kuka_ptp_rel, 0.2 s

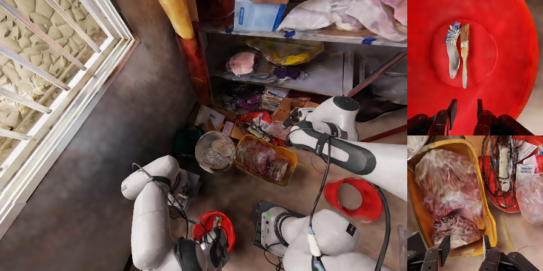R joints 63 -11 -58 -149 -9 140 -53, 419 -254 578, -4 7 -100, 90 -42 -7, 49. L joints -131 59 0 -122 -1 183 -136, -324 -52 225, -3 -3 -100, 10 -99 2, 32. Camera 76 -5 1346, 28 27 -92, 34 -93 -17

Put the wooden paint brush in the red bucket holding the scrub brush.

R: GRIP(49.7)
L: PTP_REL {A1 -0.09, A2 -7.47, A3 0.03, A4 -4.32, A5 0.00, A6 -3.22, A7 -0.10}
L: GRIP(31.5)
